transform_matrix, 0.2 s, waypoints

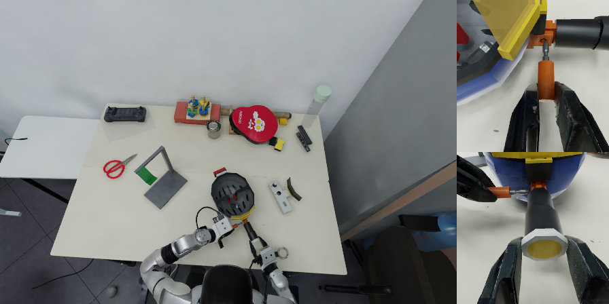R 218 -96 59, 83 48 -28, 50 -87 -1, 36. L 259 4 64, 40 -69 -60, -87 -50 -1, 13. Camera 46 19 1061, 49 2 -87, 7 -100 2
right matrix: 0.243 0.500 0.831 0.218 0.133 -0.866 0.482 -0.096 0.961 -0.007 -0.277 0.059; gripper: 0.036
left matrix: 0.297 -0.865 0.404 0.259 -0.526 -0.501 -0.688 0.004 0.797 -0.008 -0.604 0.064; gripper: 0.013

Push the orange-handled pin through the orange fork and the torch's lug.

right matrix: 0.236 0.496 0.836 0.218 0.129 -0.868 0.479 -0.095 0.963 -0.005 -0.268 0.058; gripper: 0.024
left matrix: 0.307 -0.863 0.402 0.263 -0.530 -0.506 -0.680 -0.001 0.790 -0.005 -0.613 0.061; gripper: 0.000
